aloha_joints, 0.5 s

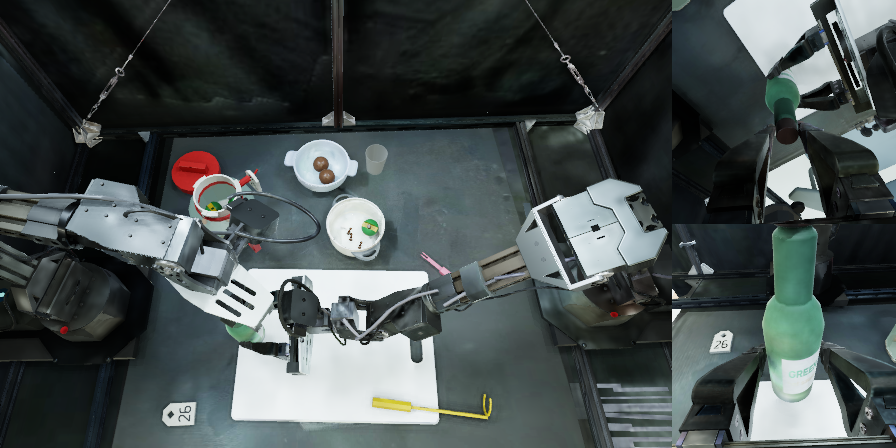R joints 9 31 13 22 -34 -16, -66 159 116, 3 98 -21, 100 -3 0, 46. L joints -12 -8 10 1 88 -71, -65 162 226, 1 0 -100, -53 -85 0, 20. Camera -223 11 811, 44 0 -90, -3 -100 -1
[-0.214, -0.136, 0.172, 0.013, 1.529, -1.238, 0.31, 0.159, 0.548, 0.224, 0.381, -0.593, -0.278, 0.73]

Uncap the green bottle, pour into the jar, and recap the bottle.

[-0.208, -0.139, 0.176, 0.014, 1.535, -1.554, 0.00, 0.159, 0.548, 0.224, 0.385, -0.592, -0.278, 0.01]
